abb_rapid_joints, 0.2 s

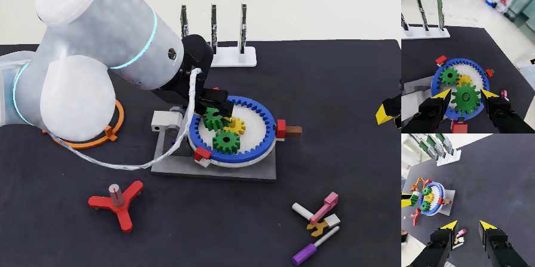R joints 39 -13 -30 125 -24 50 20, 589 -322 170, 21 41 -89, 8 -91 -40, 39. L joints -3 -47 -3 94 39 59 -7, 646 -15 151, 25 -47 -85, -51 -81 30, 53. Camera 128 17 686, 66 0 -75, -4 -100 -3
T_ROB_R: MoveAbsJ [38.8,-12.7,-30.0,124.9,-24.2,50.4,20.0], vmax, fine, tool0;
T_ROB_R: g_MoveTo 39.3;
T_ROB_L: MoveAbsJ [-3.5,-46.6,-3.0,93.7,39.0,58.8,-6.8], vmax, fine, tool0;
T_ROB_L: g_MoveTo 53.2;

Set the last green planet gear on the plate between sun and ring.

T_ROB_R: g_MoveTo 40.0;
T_ROB_L: MoveAbsJ [-4.5,-50.8,-5.0,88.3,39.9,55.4,1.6], vmax, fine, tool0;
T_ROB_L: g_MoveTo 12.2;
